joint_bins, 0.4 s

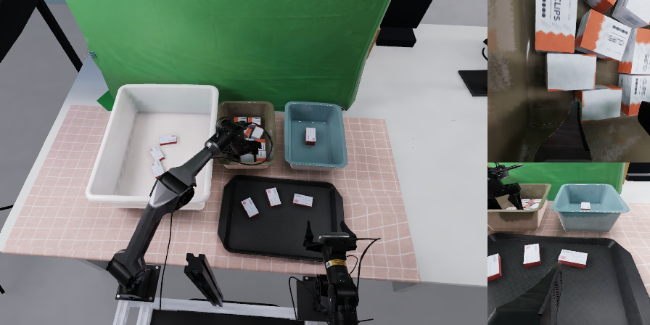R joints 1 -2 1 4 22 -4, 172 -286 139, 95 5 -31, 6 -100 1, 100. L joints -34 141 -132 -4 67 -37, 466 -22 57, 21 -22 -95, 7 -97 24, 63. Camera -142 -46 1029, 51 3 -86, 6 -100 1

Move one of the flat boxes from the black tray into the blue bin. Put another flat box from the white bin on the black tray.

128 128 128 128 128 128 255 138 81 156 129 113 134 162
